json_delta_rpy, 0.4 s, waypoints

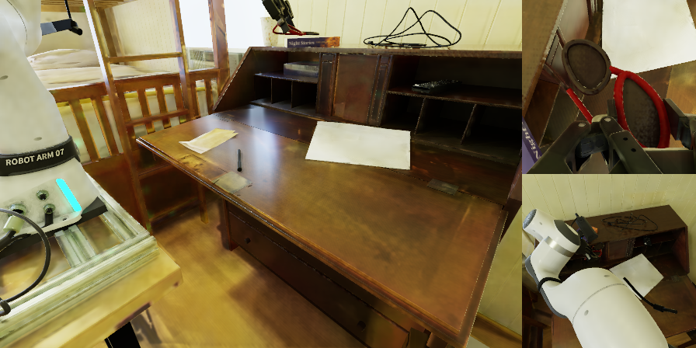R 701 -56 305, 10 -52 -85, -97 -22 2, 49. Camera -37 -623 299, 63 61 -49, 68 -73 -3

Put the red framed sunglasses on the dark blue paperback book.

{"arm": {"position": {"x": 89.3, "y": 14.2, "z": 28.2}, "rotation": {"roll": -0.4, "pitch": -1.5, "yaw": 26.3}, "grip": 0.10}}
